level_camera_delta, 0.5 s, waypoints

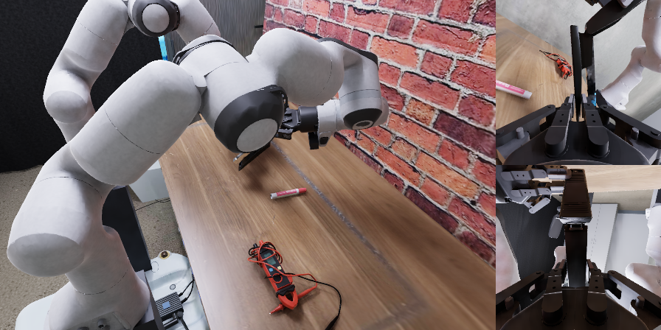R 39 422 747, -98 17 7, -4 17 -98, 29. L -1 567 804, -5 18 -98, -82 -57 -6, 11. Camera 688, 0 61 79, 100 0 0

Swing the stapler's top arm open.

R497488504500501498471 L503494505499500503489
